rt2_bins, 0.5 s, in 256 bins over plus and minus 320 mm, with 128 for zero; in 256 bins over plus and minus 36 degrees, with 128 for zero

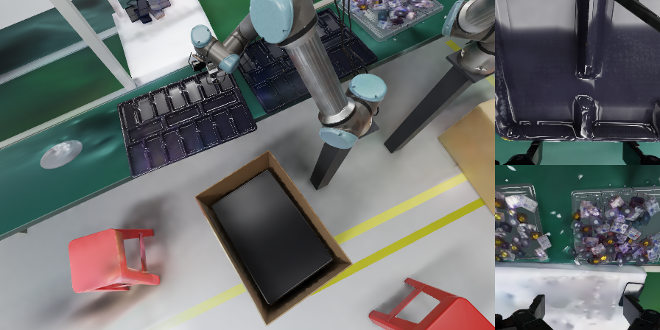R 372 -373 425, 48 -3 -88, 0 100 -3, 87. L 565 707 7, 42 -3 -91, 7 100 0, 88. Camera -348 822 918, 38 -6 -92, -42 -90 -11

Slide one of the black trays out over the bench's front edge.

0 128 128 128 128 128 128 2 122 127 128 128 128 121 0
